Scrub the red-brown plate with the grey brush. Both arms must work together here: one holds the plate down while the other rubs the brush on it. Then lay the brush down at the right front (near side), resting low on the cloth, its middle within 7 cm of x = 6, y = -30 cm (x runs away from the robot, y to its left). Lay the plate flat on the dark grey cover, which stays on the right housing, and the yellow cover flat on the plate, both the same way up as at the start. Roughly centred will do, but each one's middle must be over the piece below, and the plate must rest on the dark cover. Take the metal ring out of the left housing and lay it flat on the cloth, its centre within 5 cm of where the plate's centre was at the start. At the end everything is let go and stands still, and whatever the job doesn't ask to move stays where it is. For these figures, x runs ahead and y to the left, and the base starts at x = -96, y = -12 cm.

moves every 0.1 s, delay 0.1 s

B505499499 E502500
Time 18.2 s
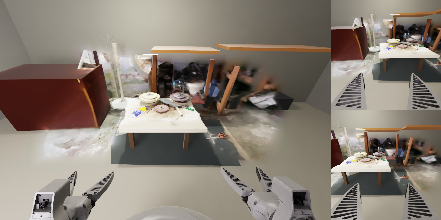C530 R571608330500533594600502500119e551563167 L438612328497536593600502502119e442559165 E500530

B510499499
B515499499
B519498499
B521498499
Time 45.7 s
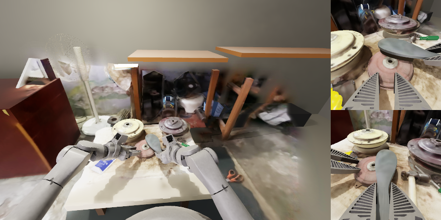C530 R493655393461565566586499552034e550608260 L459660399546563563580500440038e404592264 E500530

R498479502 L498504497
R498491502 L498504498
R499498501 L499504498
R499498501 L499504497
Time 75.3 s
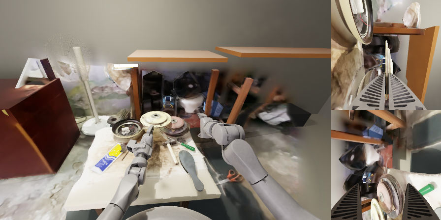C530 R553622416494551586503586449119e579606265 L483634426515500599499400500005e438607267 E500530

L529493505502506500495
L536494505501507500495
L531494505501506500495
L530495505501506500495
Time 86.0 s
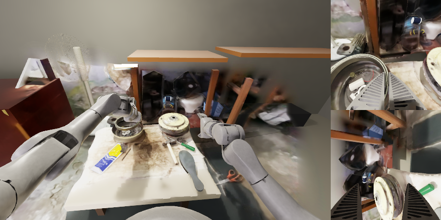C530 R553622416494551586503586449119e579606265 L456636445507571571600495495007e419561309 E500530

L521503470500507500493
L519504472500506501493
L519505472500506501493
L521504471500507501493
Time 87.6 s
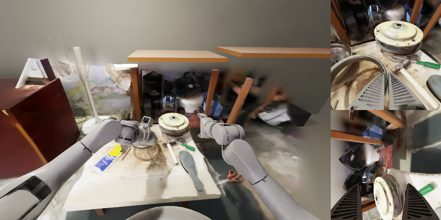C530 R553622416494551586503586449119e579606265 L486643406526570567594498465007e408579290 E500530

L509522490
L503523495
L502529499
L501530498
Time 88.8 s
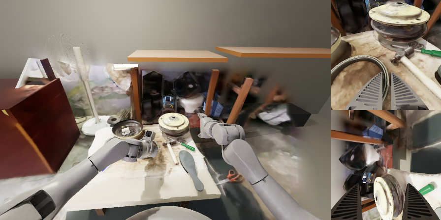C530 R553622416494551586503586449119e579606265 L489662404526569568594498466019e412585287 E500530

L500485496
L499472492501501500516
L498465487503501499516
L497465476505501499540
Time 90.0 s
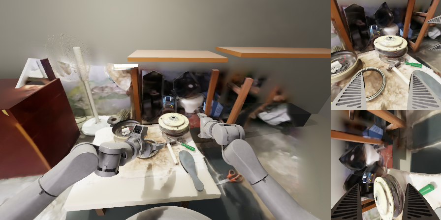C530 R553622416494551586503586449119e579606265 L485628385530554578593500464118e396584265 E500530

L501501498
L501501498
L501501498
L502500499
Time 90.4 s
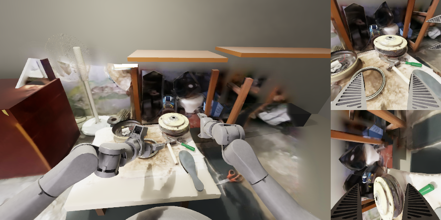C530 R553622416494551586503586449119e579606265 L485629385530555578593500464118e396584265 E500530

L502500499
hold
hold
hold
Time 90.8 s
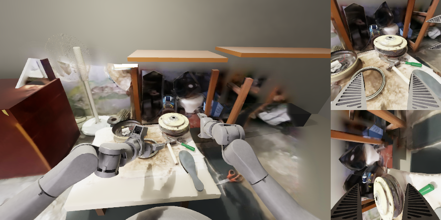C530 R553622416494551586503586449119e579606265 L485629385530555578593500464118e396584265 E500530

hold
hold
hold
hold
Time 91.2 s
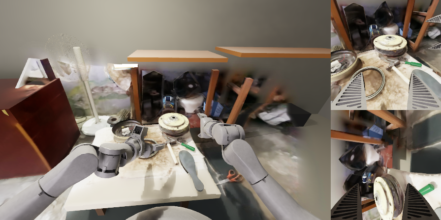C530 R553622416494551586503586449119e579606265 L485629385530555578593500464118e396584265 E500530

hold
hold
hold
hold
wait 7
done
